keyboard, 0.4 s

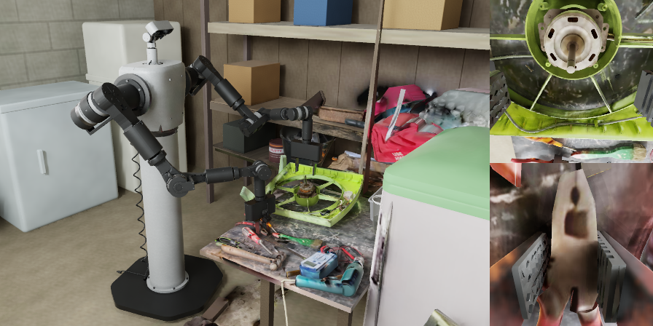R 69 916 1678, 4 100 -5, -76 0 -65, 27. L 285 746 1936, 1 100 1, 84 0 -54, 80. Camera 936, 0 34 94, 100 0 0

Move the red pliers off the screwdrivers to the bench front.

R> a1 f8 w1 z19
